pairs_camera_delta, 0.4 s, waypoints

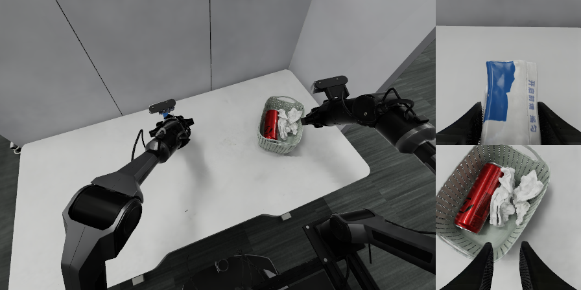R 283 -84 620, -10 -6 99, 96 -25 8, 21. L -168 -74 752, -25 -22 94, 93 -32 17, 42. Camera 717, 0 -50 -87

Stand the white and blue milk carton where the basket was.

R: position x=+0 y=+0 z=+0 grip=-1 | L: position x=-9 y=+15 z=+17 rotation rx=-1.1 ry=-0.8 rz=-1.4 grip=-5
